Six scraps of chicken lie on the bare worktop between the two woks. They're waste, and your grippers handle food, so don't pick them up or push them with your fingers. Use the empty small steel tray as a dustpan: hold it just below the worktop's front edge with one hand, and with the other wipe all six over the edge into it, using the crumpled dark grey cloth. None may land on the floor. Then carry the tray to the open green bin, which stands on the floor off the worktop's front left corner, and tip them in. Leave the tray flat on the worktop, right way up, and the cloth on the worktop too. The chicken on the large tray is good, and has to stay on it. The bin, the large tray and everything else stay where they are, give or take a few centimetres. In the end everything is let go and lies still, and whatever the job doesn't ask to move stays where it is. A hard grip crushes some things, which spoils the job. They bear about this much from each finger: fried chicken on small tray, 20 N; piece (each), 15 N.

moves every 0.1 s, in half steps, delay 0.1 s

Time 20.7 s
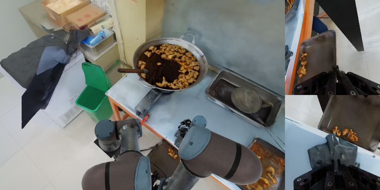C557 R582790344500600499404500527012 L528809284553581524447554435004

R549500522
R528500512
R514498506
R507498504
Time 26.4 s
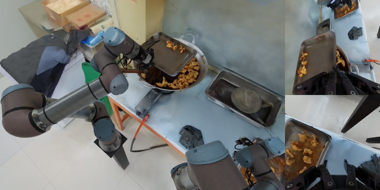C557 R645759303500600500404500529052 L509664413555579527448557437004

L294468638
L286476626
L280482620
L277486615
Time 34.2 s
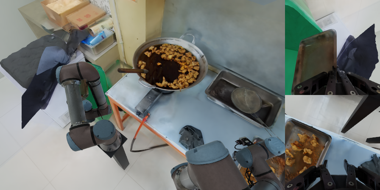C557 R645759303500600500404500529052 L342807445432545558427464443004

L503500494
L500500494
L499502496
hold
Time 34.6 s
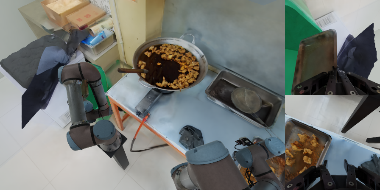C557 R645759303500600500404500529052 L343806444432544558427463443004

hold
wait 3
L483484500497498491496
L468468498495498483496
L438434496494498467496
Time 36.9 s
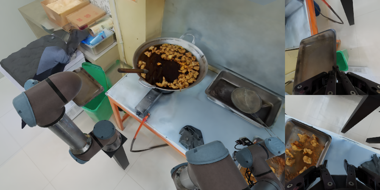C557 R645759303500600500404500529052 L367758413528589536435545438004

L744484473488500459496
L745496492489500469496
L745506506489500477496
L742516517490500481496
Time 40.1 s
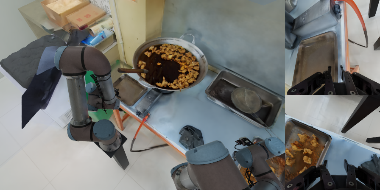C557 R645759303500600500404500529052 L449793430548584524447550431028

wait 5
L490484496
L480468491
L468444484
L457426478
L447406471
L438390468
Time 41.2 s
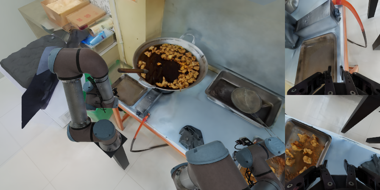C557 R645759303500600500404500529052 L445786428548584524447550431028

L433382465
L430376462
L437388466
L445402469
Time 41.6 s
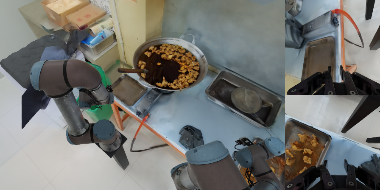C557 R645759303500600500404500529052 L437773424548584524447550431028

L462430478
L476456487
L487474493
L494486497
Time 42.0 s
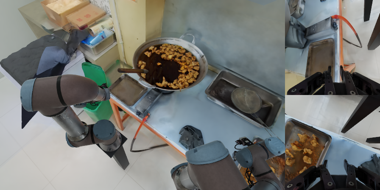C557 R645759303500600500404500529052 L433765421548584524447550431028

L497494500
L499496501
hold
hold
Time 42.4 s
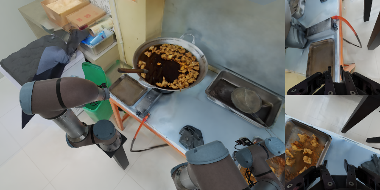C557 R645759303500600500404500529052 L432764421548584524447550431028

hold
hold
hold
hold
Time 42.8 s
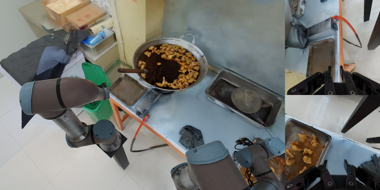C557 R645759303500600500404500529052 L432764421548584524447550431028

hold
hold
hold
hold
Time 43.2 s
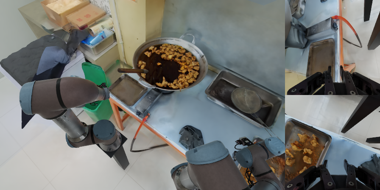C557 R645759303500600500404500529052 L432764421548584524447550431028

hold
hold
hold
hold
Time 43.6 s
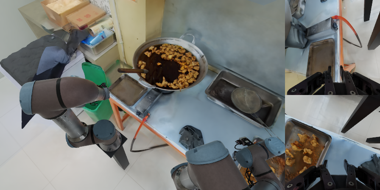C557 R645759303500600500404500529052 L432764421548584524447550431028

done
